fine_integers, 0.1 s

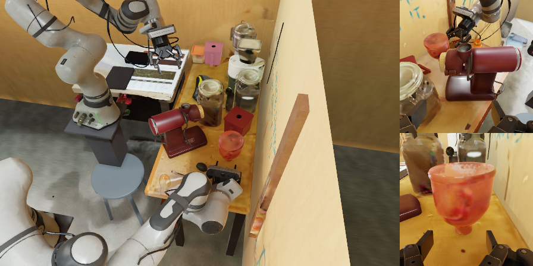R 619 132 58, 6 94 -34, 100 -6 0, 75. L 315 428 288, 42 -62 -66, -83 -56 0, 88. Camera 628 -523 1080, -12 62 -78, 98 18 0
61941,13212,5771,-15123,-14184,-10601,7505,31474,42831,28785,22561,-11934,10245,8775

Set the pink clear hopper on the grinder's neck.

62258,16134,3913,-15207,-13831,-10980,7488,31472,42834,28783,22579,-11934,10228,8820
